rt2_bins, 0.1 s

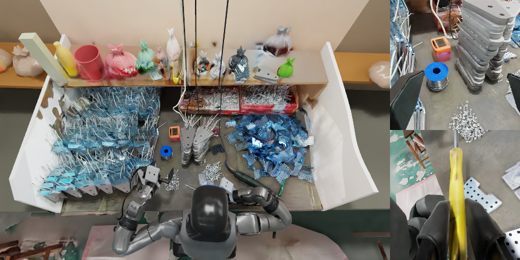R 125 -26 90, 3 85 -53, 87 -28 -40, 15. L 224 195 199, 89 -31 -33, -32 -95 2, 82. Camera -107 45 1157, 47 2 -88, 4 -100 0

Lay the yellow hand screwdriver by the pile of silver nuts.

0 127 132 127 127 126 130 255 128 128 128 128 128 128 0
